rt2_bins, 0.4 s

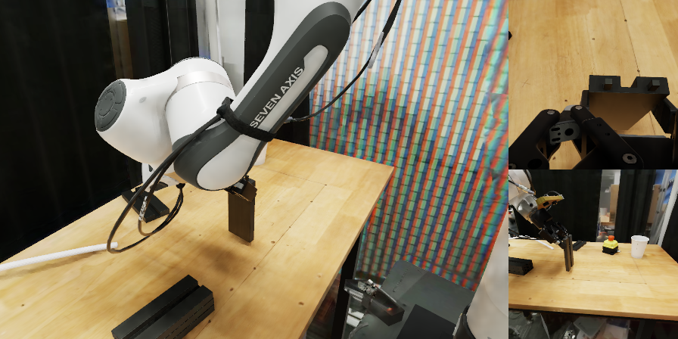R 485 11 132, 2 -71 -71, -100 -1 -2, 64. Camera 66 455 508, 57 -67 -47, -76 -65 0

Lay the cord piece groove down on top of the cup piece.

0 128 128 128 128 128 128 127
